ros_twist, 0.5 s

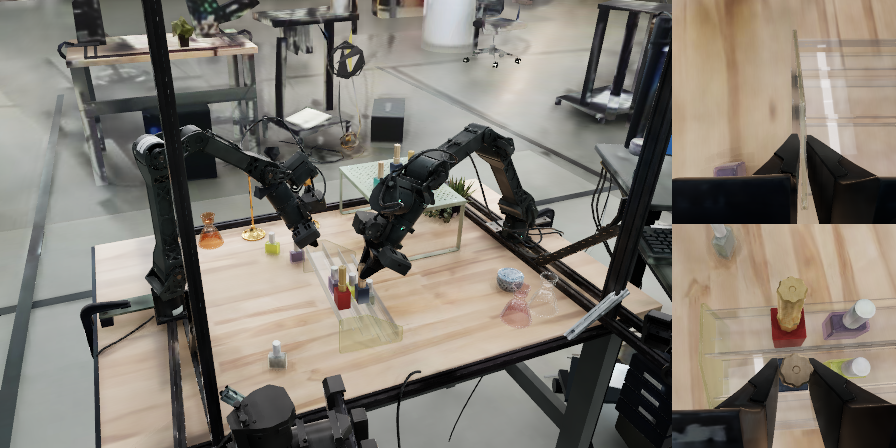R -170 71 142, 8 56 -82, 99 -15 0, 17. L 68 98 84, -5 -49 -87, -100 8 1, 4. Camera -1062 483 789, 82 -32 -48, -37 -93 0

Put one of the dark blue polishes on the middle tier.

right_twist: {linear: {x: 0.001, y: 0.000, z: -0.054}, angular: {x: 0.00, y: 0.00, z: 0.00}}
right_gripper: {position: 0.000}
left_twist: {linear: {x: 0.000, y: 0.000, z: 0.000}, angular: {x: 0.00, y: 0.00, z: 0.00}}
left_gripper: {position: 0.000}
